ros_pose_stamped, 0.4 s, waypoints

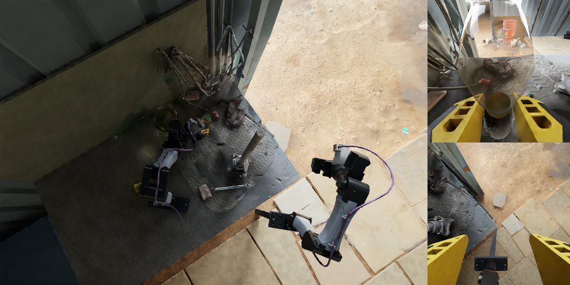R 268 -351 312, 47 -1 -88, 2 -100 2, 93. L 396 190 118, 61 -71 -35, -76 -65 0, 39. Camera 60 90 1340, 21 3 -98, 16 -99 0
right_pose: {position: {x: 0.2685, y: -0.3505, z: 0.3123}, orientation: {x: 0.970, y: 0.012, z: 0.242, w: 0.006}}
right_gripper: {position: 0.0930}
left_pose: {position: {x: 0.3961, y: 0.1901, z: 0.1183}, orientation: {x: 0.748, y: -0.343, z: 0.516, w: 0.239}}
left_gripper: {position: 0.0392}

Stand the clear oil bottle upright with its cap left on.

right_pose: {position: {x: 0.2684, y: -0.3504, z: 0.3125}, orientation: {x: 0.970, y: 0.012, z: 0.242, w: 0.006}}
left_pose: {position: {x: 0.3979, y: 0.1873, z: 0.1223}, orientation: {x: 0.708, y: -0.326, z: 0.565, w: 0.269}}
left_gripper: {position: 0.0000}
